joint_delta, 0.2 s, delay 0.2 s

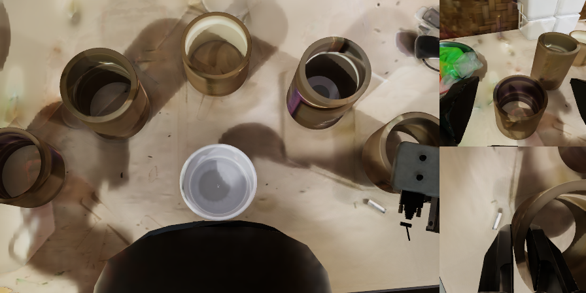R joints 19 -75 -18 -33 20 27 63, 162 -221 86, 12 40 -91, 96 -29 0, 10. L joints 11 17 78 -42 -22 49 -82, 157 283 181, 91 -33 -25, -34 -94 2, 82. Camera 112 6 710, 17 -1 -99, -6 -100 0

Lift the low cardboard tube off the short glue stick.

R426496567548520536470490
